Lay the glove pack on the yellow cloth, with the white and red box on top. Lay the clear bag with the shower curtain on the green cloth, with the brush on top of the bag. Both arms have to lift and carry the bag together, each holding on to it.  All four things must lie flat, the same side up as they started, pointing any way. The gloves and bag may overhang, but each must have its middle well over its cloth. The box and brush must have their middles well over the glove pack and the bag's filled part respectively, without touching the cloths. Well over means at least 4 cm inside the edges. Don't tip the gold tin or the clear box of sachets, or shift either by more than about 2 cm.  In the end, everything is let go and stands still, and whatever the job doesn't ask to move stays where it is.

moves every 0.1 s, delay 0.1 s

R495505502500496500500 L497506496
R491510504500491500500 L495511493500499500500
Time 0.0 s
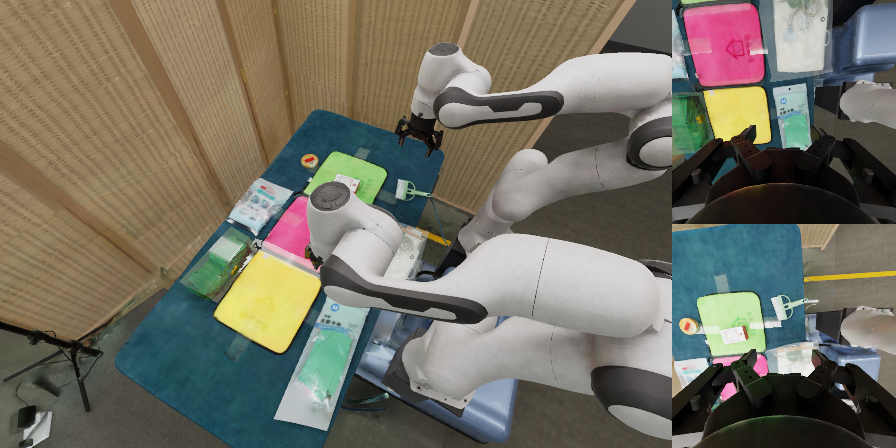C556 R567685446499600501585501447085e668602382 L500688336500600500586500449085e602602277

R482520508500483500500 L491521487500498500493
R476528510500477499500 L487530480500497500493
R467540514499470498500 L483541473499497500490
R461548517499464498500 L480547469499497499495
R455553520499459497500 L479551467499497499491
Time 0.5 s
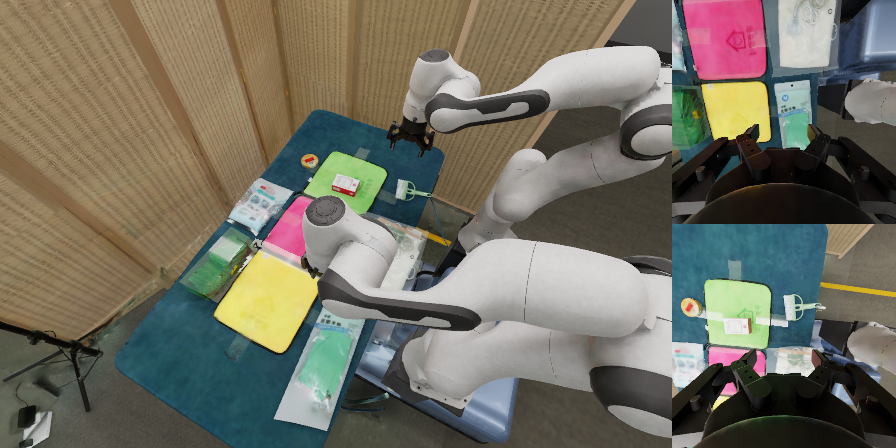C556 R560691448497600502595503469085e661599388 L497694332499600501588501452074e601601278

R451556523499456497500 L478552467499497499495
R449557524500455497500 L478552467499497499489
R447557526500454497500 L479552468499497499494
R447558526500454497500 L479552468499497499489
R446558526500453497500 L479552467498497499494
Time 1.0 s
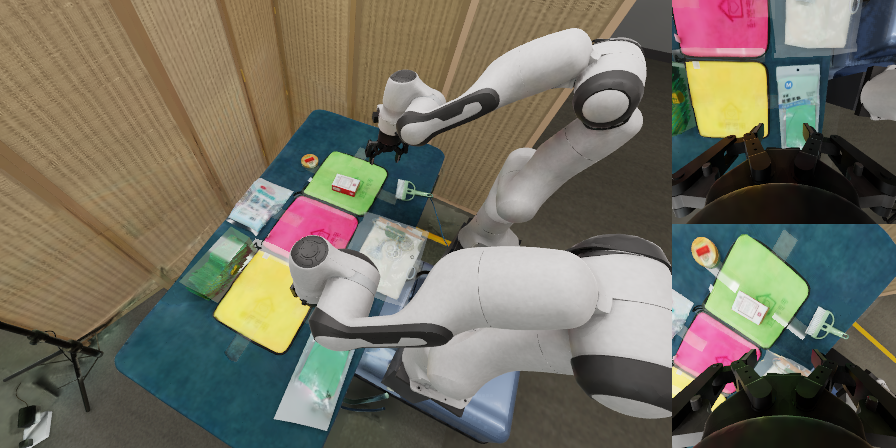C556 R544709455497600500597503522085e639594403 L489711321499600502590502457060e591597283

R445558526500453497500 L479552467498498499491
R444559525500454497500 L479553467498498498495
R446557524499456498500 L482555471498498498494
R448555522499458498500 L485557475
R453549519499463499500 L489555483
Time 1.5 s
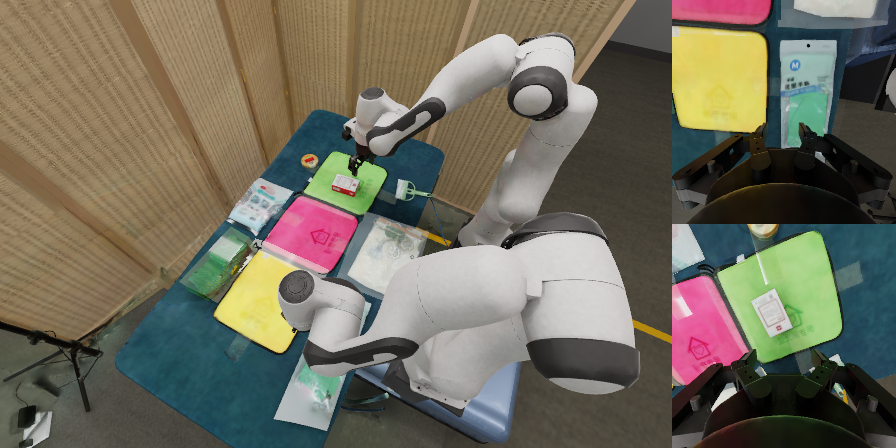C556 R529726463499600501573500568085e614597414 L483725311499600502592502462049e576594289

R458543516499468499500 L493551489
R467534513499475500500 L495543494
R474527511499481500500 L496535496
R483518508498488500500 L496523498
R489511505498494500500 L496514499
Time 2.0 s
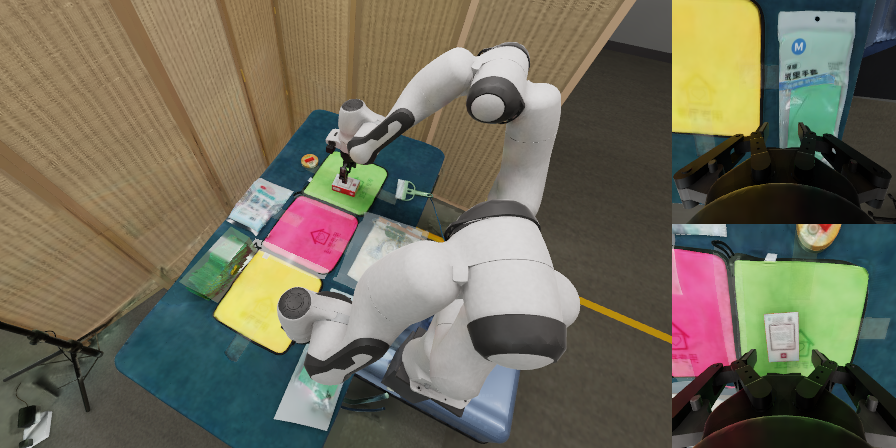C556 R515741468500600501540499591085e596607421 L481742307500600500593500462047e558594295

R493506502498497500500 L496507500
R496504500 L497504500
R498503499 L498504500
R499504499 L499504500
R499504499 L500504499
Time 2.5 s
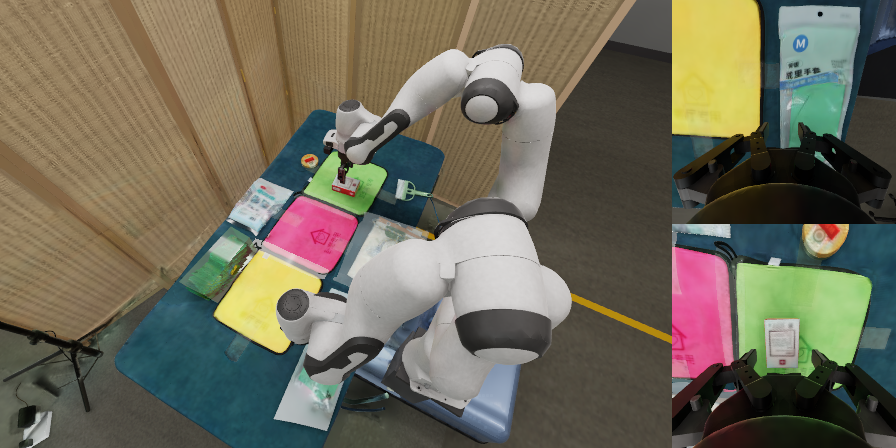C556 R513742469500600501537499593085e594608423 L480744307500600500592500462047e555595297

R500503500 L500503499
R500502500
hold
hold
hold
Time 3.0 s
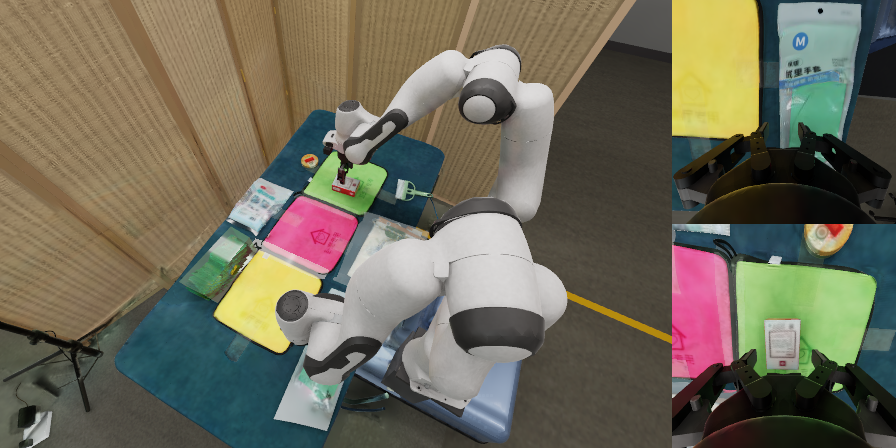C556 R513743470500600500537500593085e594609423 L480745307501600500592499462047e553595297

hold
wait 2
R499507499 L500510501
R498515498 L501520501
R498522498 L501530500
R497526499 L503535499
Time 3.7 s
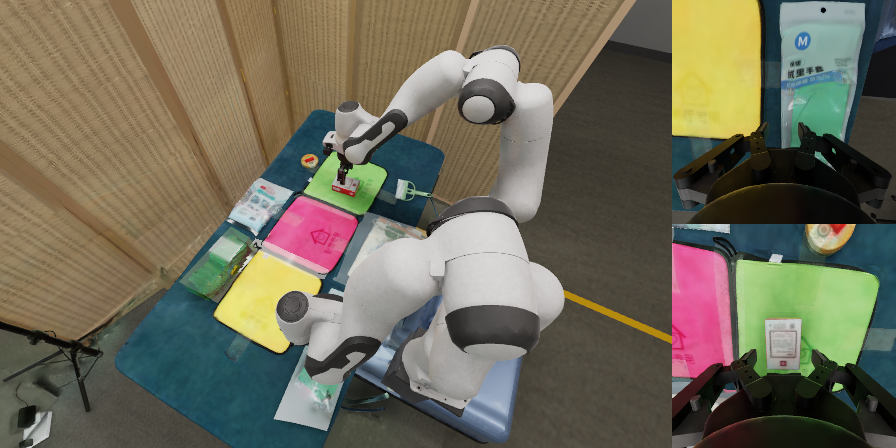C556 R513744469501600499536500593085e593610424 L479747307500600500592501462047e551596298

R496525501 L503535499
R495518502 L502526501
R495516503 L500520502
R495513503502501503500 L498515502
R495513503502501503500 L497512502
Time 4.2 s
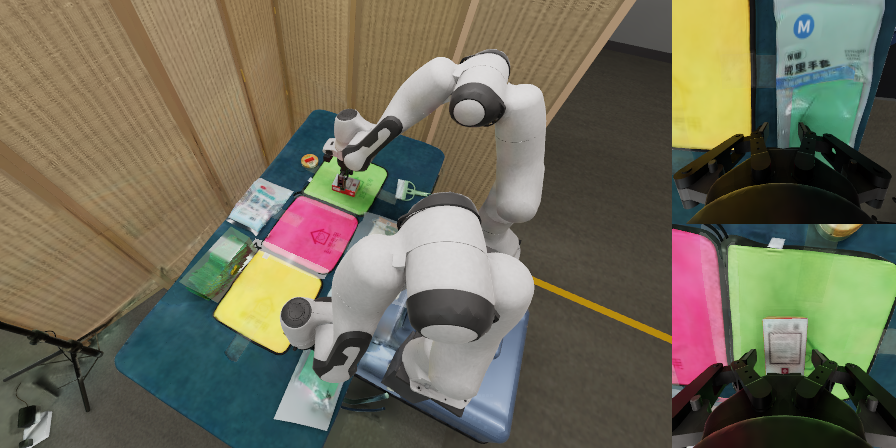C556 R514751468502600498536501593085e589612425 L481756307500600500592500462047e542599303

R496513503 L498511501
R496513502 L498511500
R496512502 L499510500
R496512502 L499510500
R496510502 L499509500
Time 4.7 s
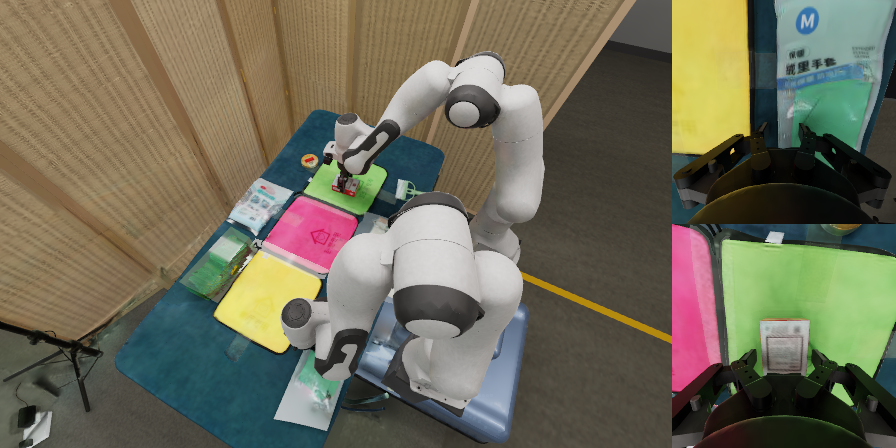C556 R513756468502600499536500593085e587614426 L480759307500600500592500462047e538601305

R496507502 L499508500
R496505503 L499508500
R496503503 L499508500
R496502503 L499508500
R496501502501500502460 L499508500500500500460
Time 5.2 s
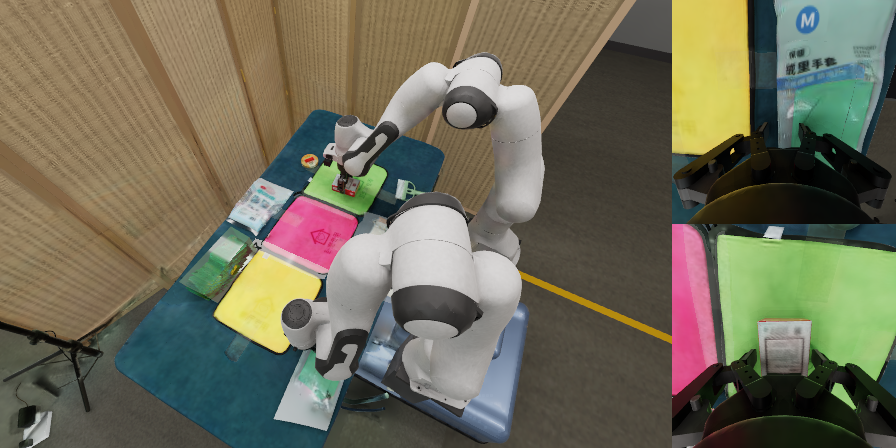C556 R514757468502600499537500593085e587615427 L480759307500600500592500462047e537601305

R496502502501500502460 L499507500500500500460
R497502501501500501460 L499507500500500500460
R498502501501500501460 L500506500500501500466e493504502
R499502501500500500460 L504508499500500498475
R500503500500500500460 L507509499500500498484
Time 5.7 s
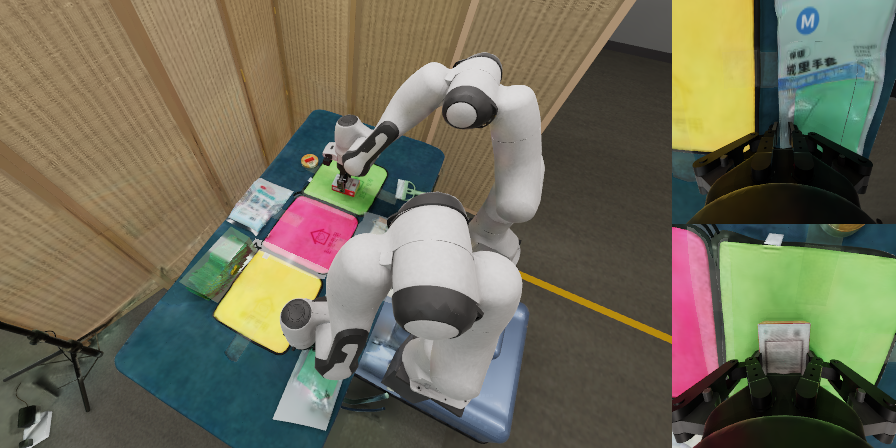C556 R512757469500600500537500593058e587615427 L479759307498600500592502462013e537601305

R500503500500500500460 L507509499499500497491
R500503500500500500460 L507508500499500498491
R500503500 L507508500499501498491
R500503500 L507508500
R500503500 L507508500
R500503500 L507508500
R500503500 L507507500
R500503500 L507507500
R500503500 L507507500
R500503500 L507507500
R500503500 L507507500
R500503500 L507507500
R500503500 L507507500
R500503500 L507507500
R500503500 L506507500
R500498500 L505497500
R500493500 L503486501
R500485500 L500467502
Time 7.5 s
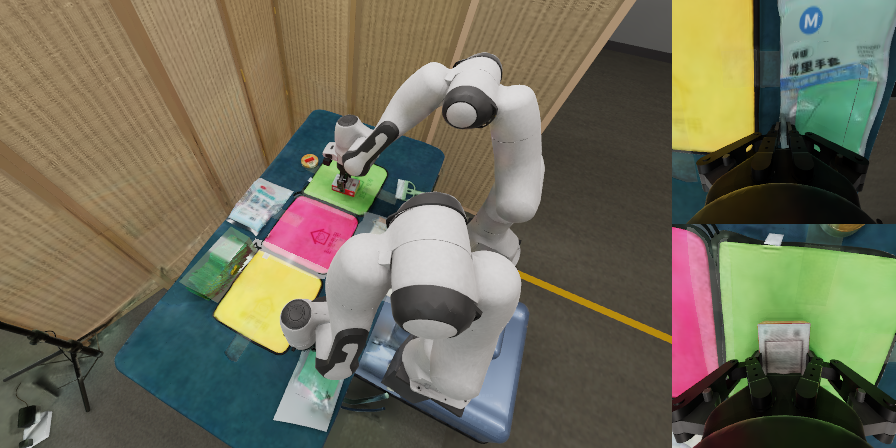C556 R512757469500600500537500593058e587615427 L479759307498600500592502461009e538601304

R500478500 L497448504
R500467499 L492431510
R501457497 L489421516502497500491
R500451489 L487420524502497500491
R498449482 L487423531
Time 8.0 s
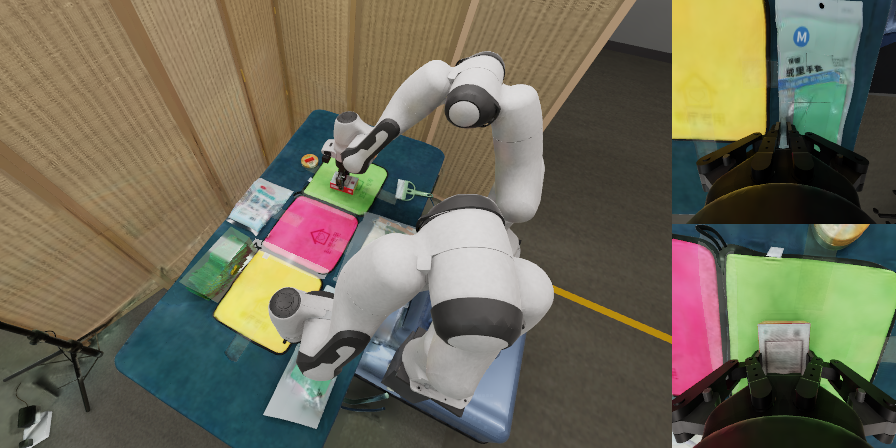C556 R511754469499600500537500593058e588614426 L476747308500600499591499459009e548597300

R495457471 L485432539
R493466464 L484439544
R492477459 L480449549
R492484457501501497490 L476456550
R492488458502501497490 L469476547498498499491
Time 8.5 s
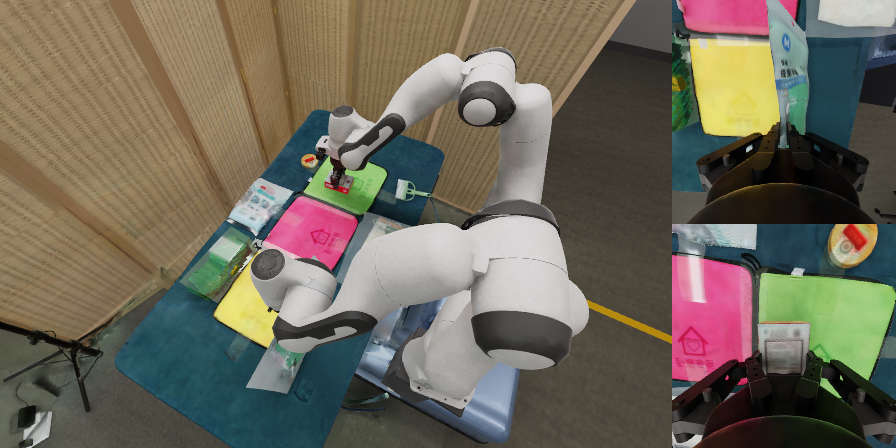C556 R505743460497600498536503593058e592610422 L468722325499600502591501459009e561594296

R492488460502501497490 L462494542498497499491
R491488462502501497490 L458518532498497498491
R491487463502500497490 L456536524498496497491
R489487464502500497490 L455546519498496498491
R488487464502501497490 L453551517498497499491
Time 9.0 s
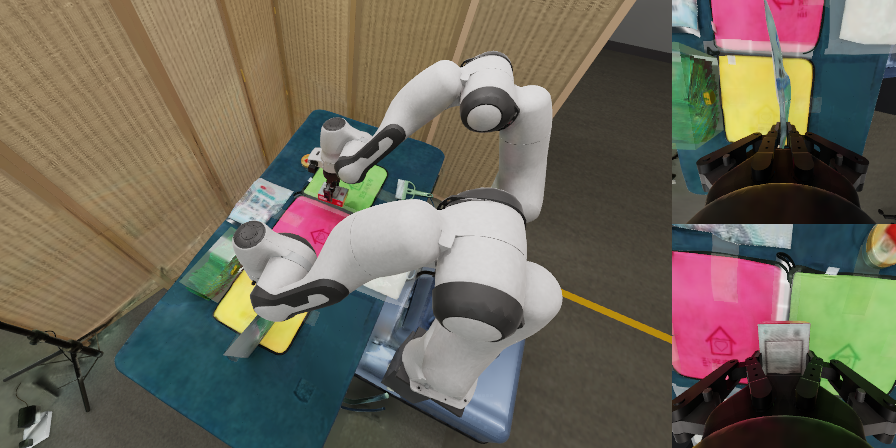C556 R499742444498600498536503593058e590610417 L455721339499600502592502460009e550597304

R487488465502501497490 L459561514498499498491
R487490465503501497490 L460563514498500498491
R487491468503501497490 L460557515
R488493471503501497490 L460551515
R490493476502500498490 L464542513
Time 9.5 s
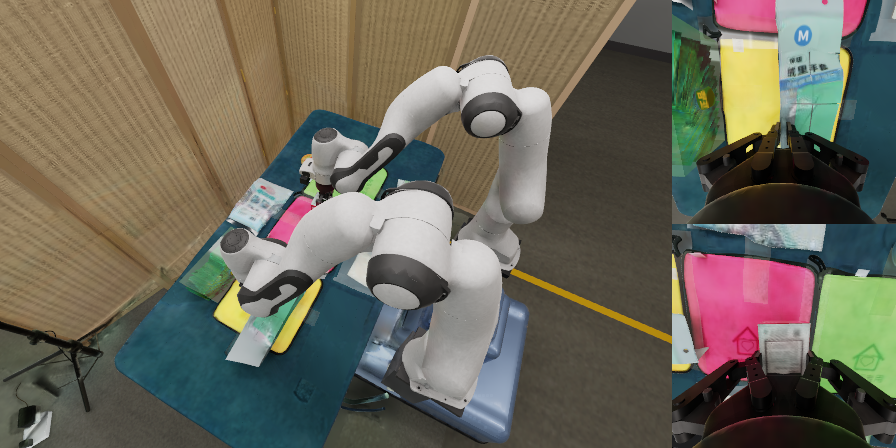C556 R493741430498600498536503593058e588610413 L443742344500600499592500461009e531607316

R492493480502500498490 L469537510
R494493486503501497490 L476529507
R496492489503501497490 L483522505
R498492494503501497490 L487511504
R500492497503501498490 L490503503
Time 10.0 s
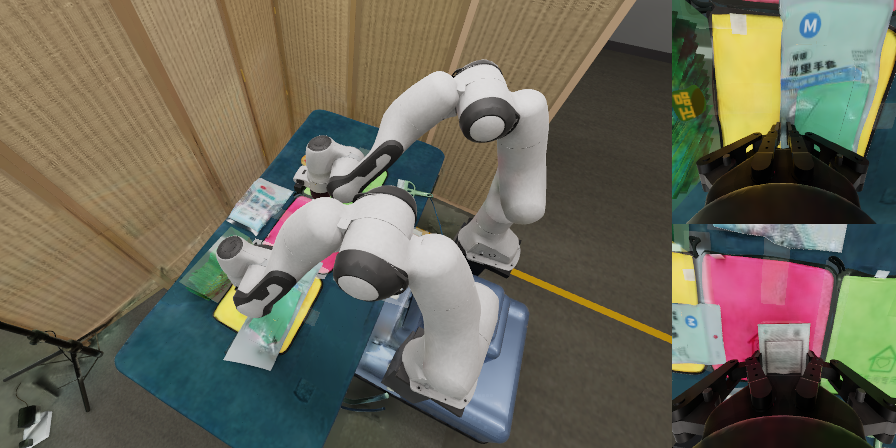C556 R489741422498600497536503593058e586611411 L437756346501600498592499461009e521617322

R502492501503501498490 L491497503502499501525
R504492502503500498490 L491495502502499501525
R504492502503500498490 L492496502502499501523
R504492502503500498490 L494497502502500500514
R503492501502500498490 L496498501501500500506
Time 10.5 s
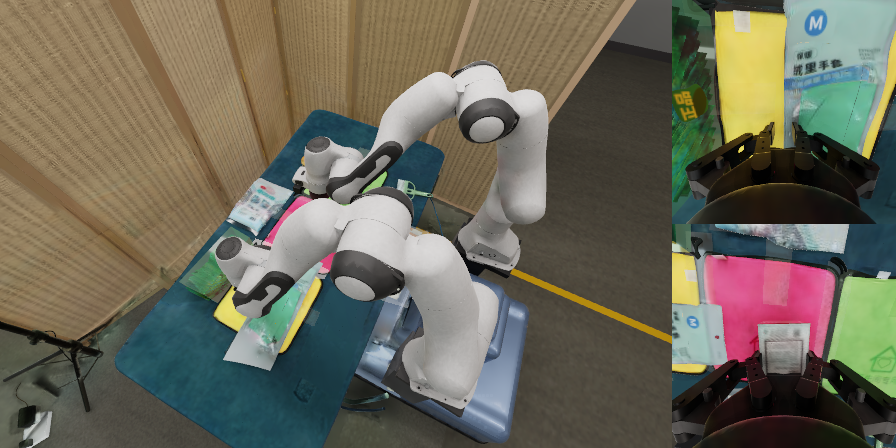C556 R488741422498600498536503593058e586612411 L435757347500600499592499461028e519618323

R503493501 L497498501
R503494501 L499499501
R503495501 L500499501
R503497501
R503499500
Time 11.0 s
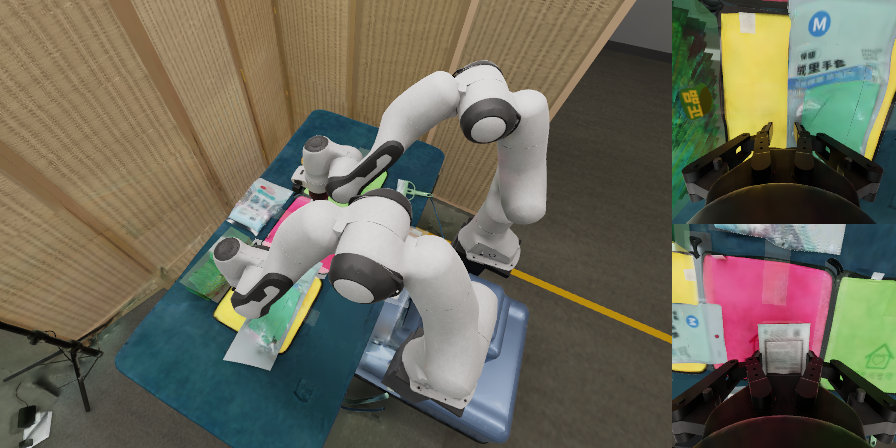C556 R489739422500600500536500593058e587611410 L434756347500600500592500461034e519618322

R502501500
R502502500
R502502500
R502502499
R502501499
hold
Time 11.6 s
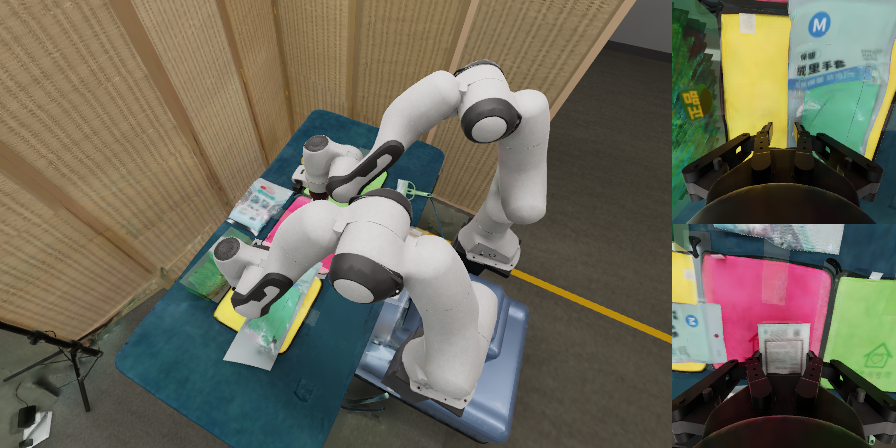C556 R489739422500600500537500593058e587611410 L434756347500600500592500461034e519618322

hold
hold
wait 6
R496501493 L500489499
R493501486 L500478499
R490501480 L503460498501495496500
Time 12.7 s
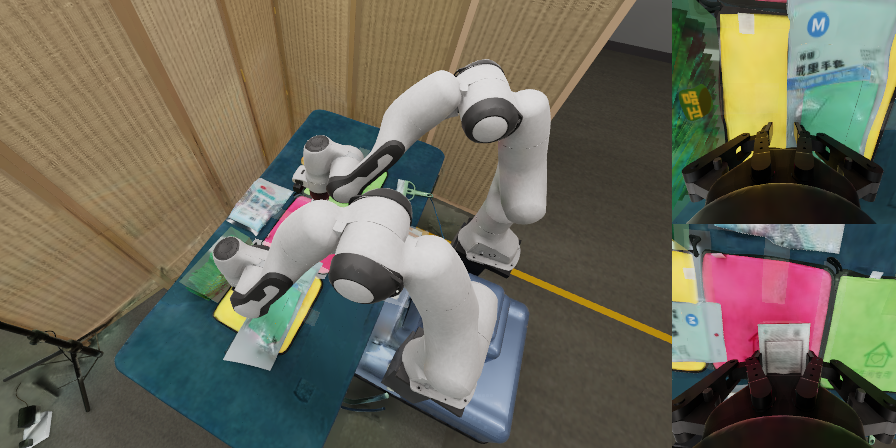C556 R489739421500600500536500593058e587611410 L434756347500600500592499461034e519617321

R487502476 L507443498503491492500
R485502475 L525439491505483486508
R483502476 L541440484507477482508
R480503475 L560455476508474480509
R478504474 L572468470508473479500
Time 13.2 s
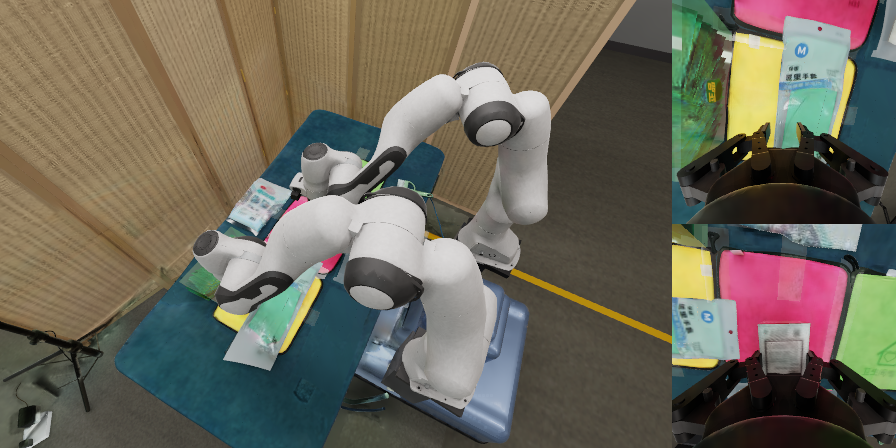C556 R487738412499600500536501593058e586611407 L439739344515599503595486473042e525611317

R474506465 L583480471508473479509
R470507456 L590484474507472479505
R467508449 L592486483507472479508
R465508445 L593485490507472479500
R464508444501501497490 L592486499507473479507
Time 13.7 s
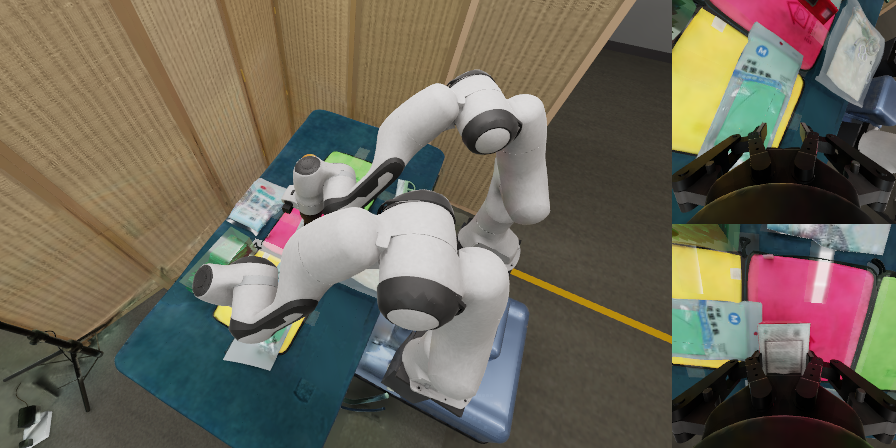C556 R481738397498600499536501593058e583613403 L465733333539590519592460500054e535603307

R464508445501501497490 L592487505507473480500
R463509446501502497490 L591490509506473480509
R463509446 L590493510506473480505
R462509447 L589498508506473480507
R462510447 L588502506506473480500
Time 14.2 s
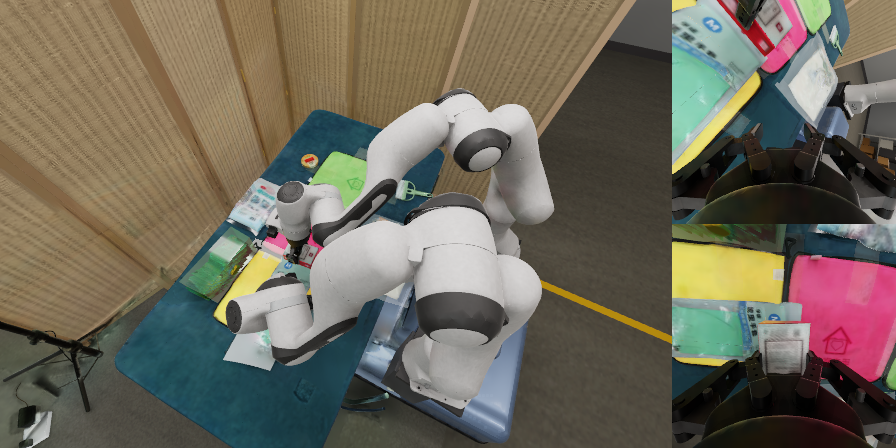C556 R472738375498600500536501593058e576621396 L495731334554575538574436520065e545598301

R462510446 L585508502505472480500
R462510446 L583512500505473480500
R462513446 L580518497505473480500
R462516447 L577522495505473480500
R467528458 L570525493505475482500
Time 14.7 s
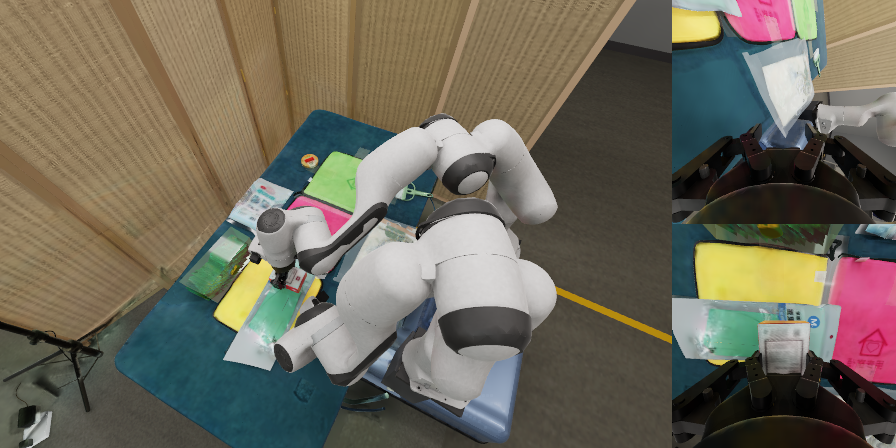C556 R462738354499600500536500593058e569632388 L524736334557557559546418534068e548597298

R471539469 L564528492505477483500
R478544485 L551526493503482487500
R483544496 L541524494502485489500
R487537502 L526517496501491493500
R489529503 L514512497500494497500
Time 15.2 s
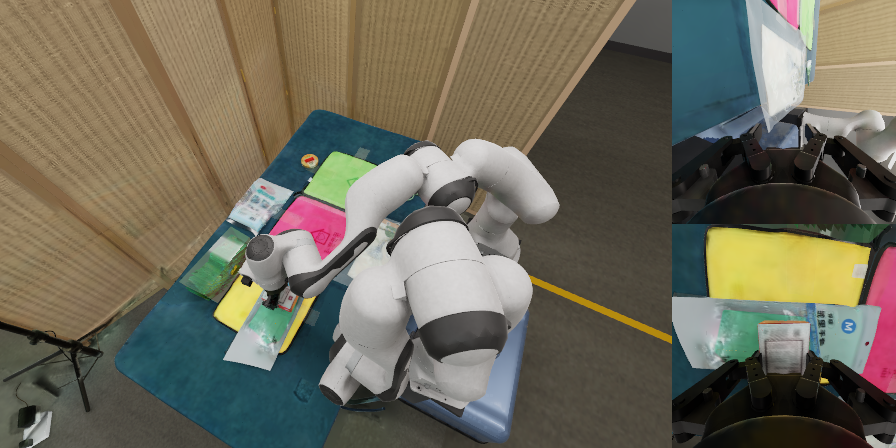C556 R457749344500600500536500593058e564645382 L544743332551542575522409536068e540599297

R489519503 L507508499499496499500
R490511503 L503505500499497500500
R490507503 L501504500499497501500
R491506503 L502504500499497501500
R492506503499501500527 L502504499
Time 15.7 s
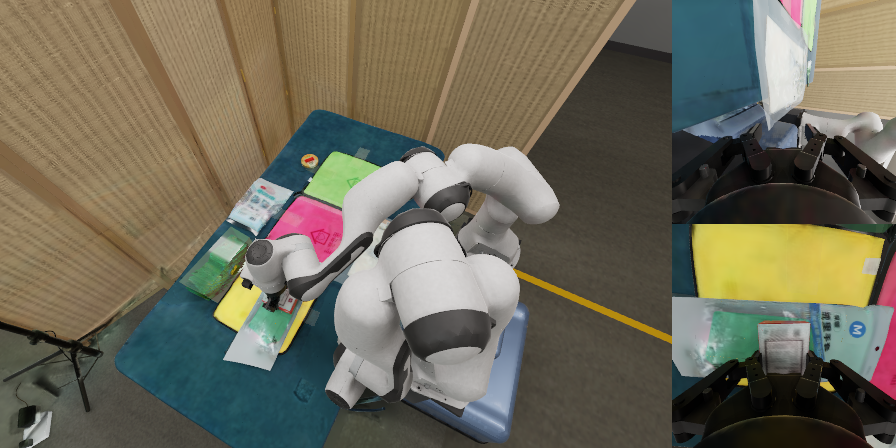C556 R456753344500600501536499593058e562650382 L546744332550540576519409536068e536601297

R492507503499501500527 L504503498
R493507503499501500527 L504503498
R494504502499501500521 L503502499
R497502501499501500511
hold
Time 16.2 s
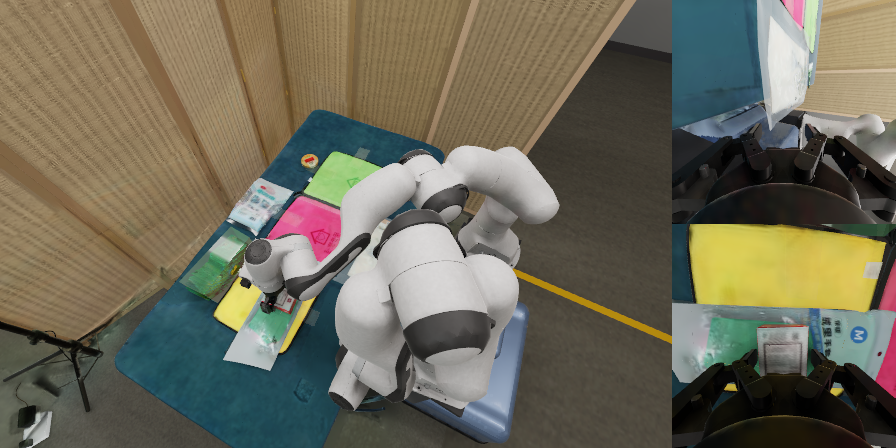C556 R454755345500600500537500593084e561652382 L547745331549541577518409537068e535601297

R502499498
R502498498
R503499499
R503499500
R502499501
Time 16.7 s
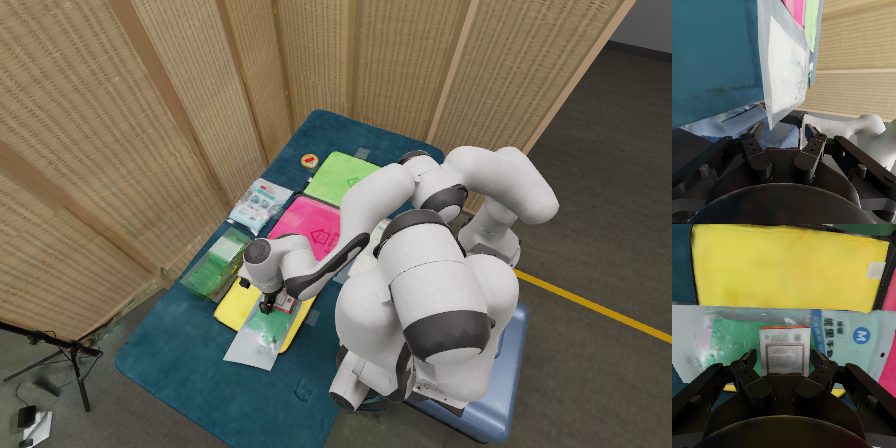C556 R454755344500600499537501593085e561653382 L547745331549541577518409537068e535601297

R502499501
R502499501
hold
hold
hold
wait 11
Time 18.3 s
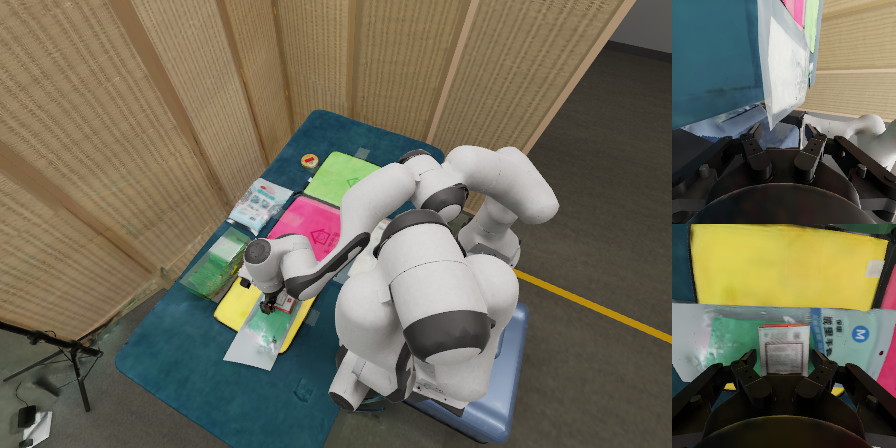C556 R454755344500600500537500593085e561652382 L547745331548542577518409537068e535601297

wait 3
R499489501
R499478500
R502458503498500501500
R507443506495500502500
R524446520491500503500
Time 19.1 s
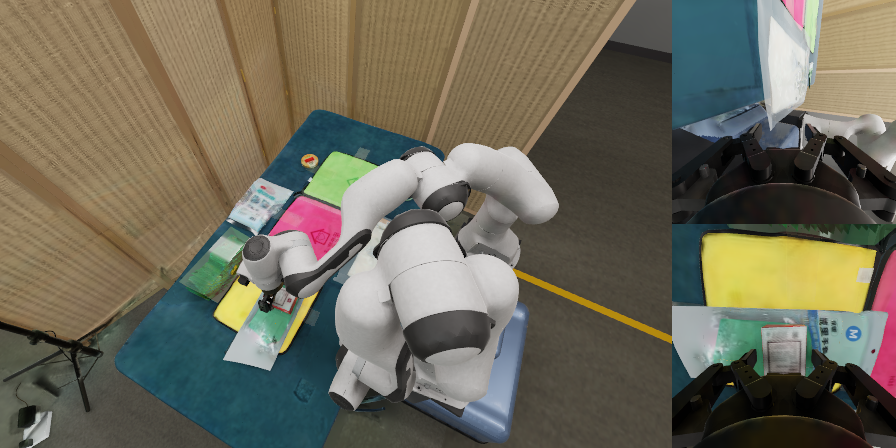C556 R453749345499600499537501593085e563648384 L547745331549542577518409537068e535601297

R542455532487500504500
R558473543485500504500
R571487551485499504500
R582500554486499502500
R589508553487498502500
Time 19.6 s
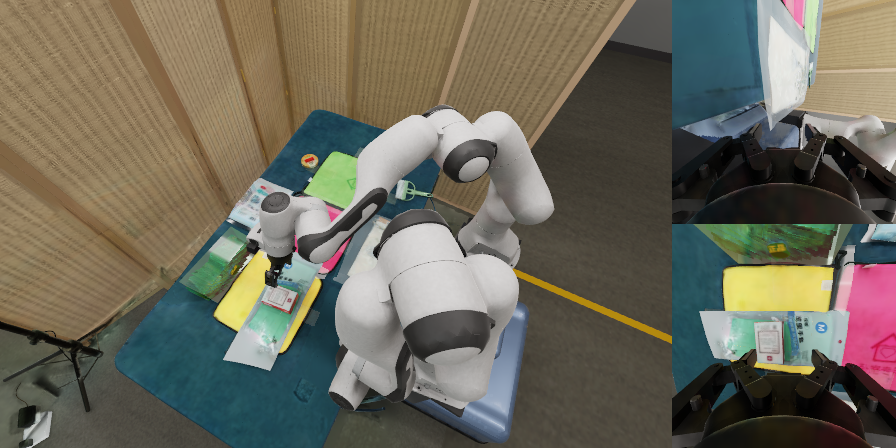C556 R461732358490598486539517591085e573625395 L547745331549542577519409537068e535601297

R587508551488499503495
R578500550488499506495
R570492551488500507500
R565487551489500508500
R561486552489500509500
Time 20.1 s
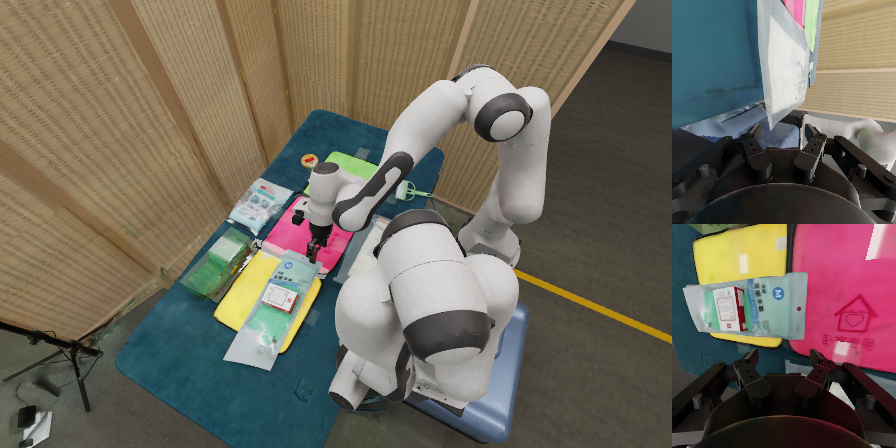C556 R490736378489595470539532586080e590609408 L547745331549542577519409537068e535601297

R558487552490500509500
R556488552490500509500
R555488551490500509500
R554487549489499509500
R552485547489499509500
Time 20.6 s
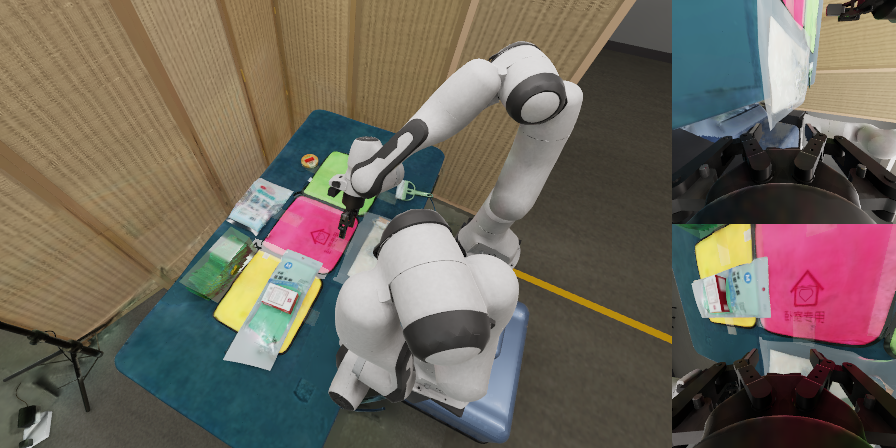C556 R511735397483589458538545581080e606600412 L547745331549542577519409537068e535601297

R550484547488500509495
R549483548488500510495
R547484548488500510500
R546484549488500511500
R545485549488500511500
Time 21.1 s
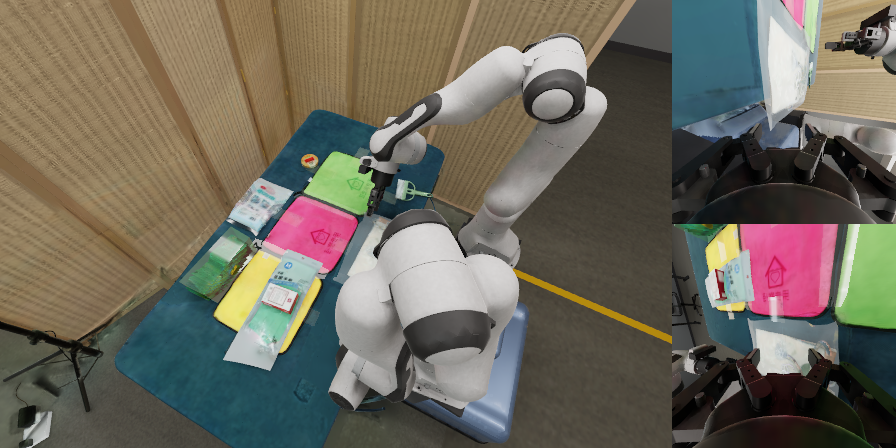C556 R537733418477580445535560572075e619596410 L547745331549542577519409537068e535601297

R545486550488500511500
R548490548488500510500
R551494545488500510500
R556503530487500510500
R558512517486499511500
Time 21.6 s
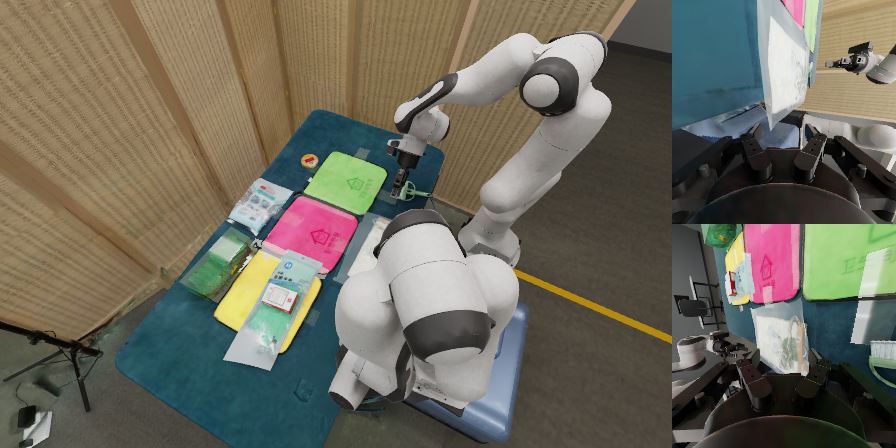C556 R559730434469568434532573560075e625595415 L547745331549542577519409537068e535601297

R557523497486499511500
R554530483487499510500
R548533475488499509500
R544532473489499509500
R533526480491499508500
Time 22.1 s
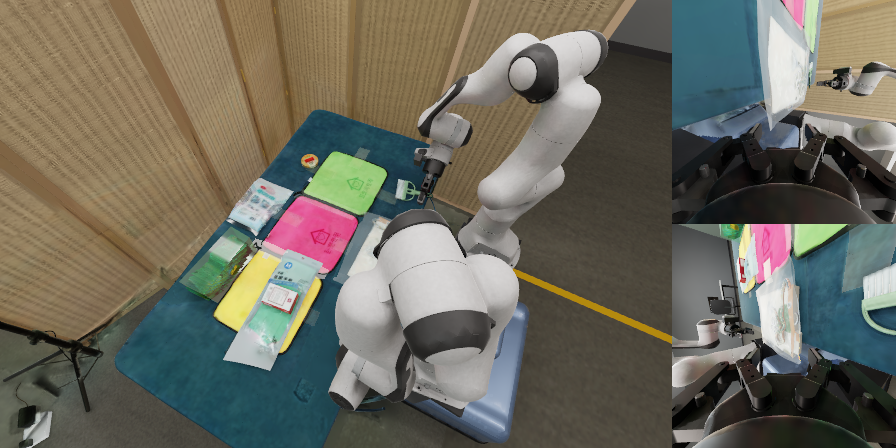C556 R583738429464553424526584547075e626598426 L547745331549542577519409537068e535601297

R525522488494500507500
R512515499497500506500
R503511507500500505500
R498507512502499504500
R496506514503499503500
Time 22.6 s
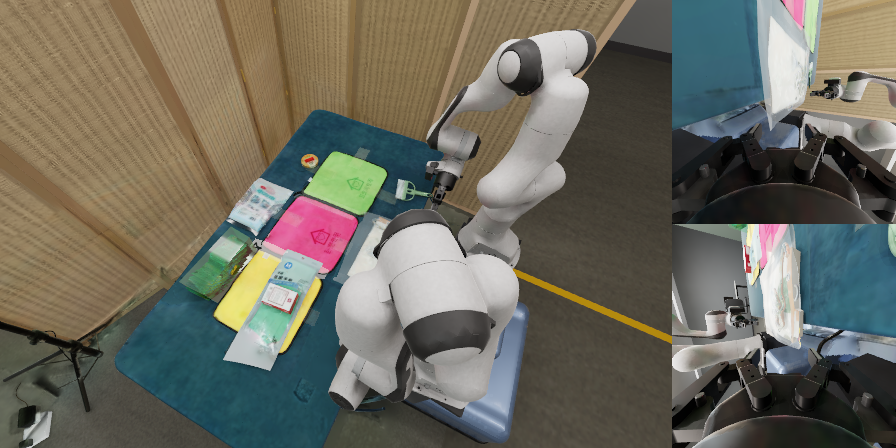C556 R592744420461544419523590538075e626601436 L547745331549542577519409537068e535601297

R495505515503499503500
R495505515503499503500
R496505514502499502500
R497505510
R498504506
